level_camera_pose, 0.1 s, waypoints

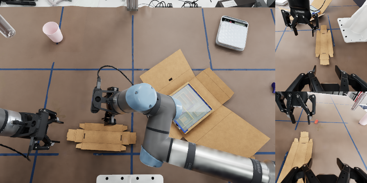R -132 724 192, -49 86 11, 5 -10 99, 88. L -296 702 89, 42 91 -2, -5 0 -100, 70. Camera 792, 1 94 35, 100 -1 0
R467681298451586511505490599088 L426676272542591498495500400070

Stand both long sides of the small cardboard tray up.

L431693272542591498496500400070
